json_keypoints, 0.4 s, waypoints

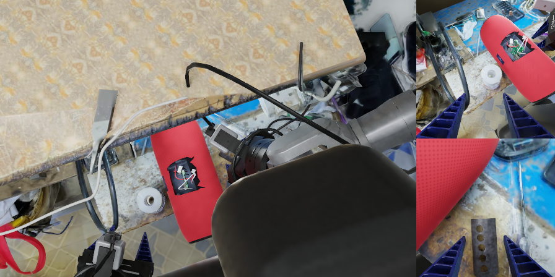R 244 -54 15, 35 28 -90, 64 -77 1, 56. L 156 191 149, 65 -38 -66, -51 -86 -1, 57. Camera 129 48 1107, 15 -5 -99, -33 -94 0
{"right": {"points": [202.6, -87.1, 122.4, 219.9, -24.5, 14.6, 268.8, -82.8, 15.5]}, "left": {"points": [78.0, 236.8, 228.2, 136.8, 158.4, 149.0, 176.0, 224.6, 149.9]}}

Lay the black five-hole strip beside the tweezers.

{"right": {"points": [202.1, -86.5, 116.8, 220.5, -23.7, 9.3, 268.7, -82.7, 10.0]}, "left": {"points": [77.7, 237.1, 227.9, 136.9, 159.0, 148.9, 175.6, 224.2, 149.9]}}
